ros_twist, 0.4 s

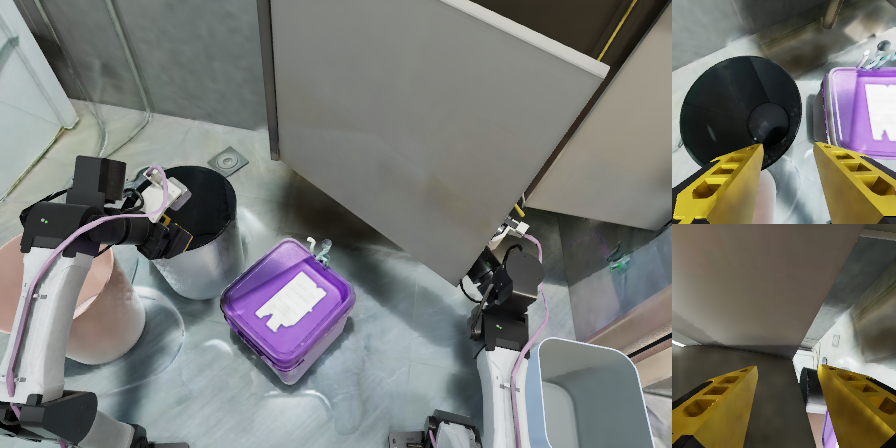R 336 -290 402, 91 40 9, 14 -10 -98, 61. L 346 210 347, 49 -39 -78, -64 -76 -3, 50. Camera -111 -30 1010, 57 -8 -82, -5 -100 6

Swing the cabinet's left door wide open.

right_twist: {linear: {x: -0.050, y: 0.111, z: 0.002}, angular: {x: -0.05, y: 0.08, z: 0.26}}
right_gripper: {position: 0.060}
left_twist: {linear: {x: 0.000, y: 0.000, z: 0.000}, angular: {x: 0.00, y: 0.00, z: 0.00}}
left_gripper: {position: 0.050}
